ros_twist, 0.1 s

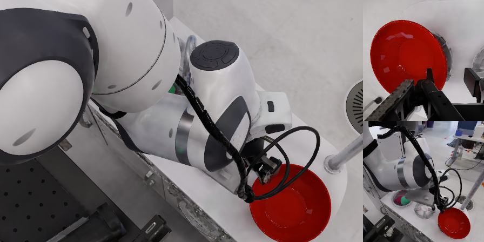R 576 -143 114, 1 -38 -92, -7 92 -38, 45. Camera 322 -206 1036, 23 24 -94, 72 -69 0

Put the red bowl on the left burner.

twist: {linear: {x: 0.001, y: -0.022, z: -0.058}, angular: {x: 0.00, y: 0.00, z: 0.00}}
gripper: {position: 0.046}
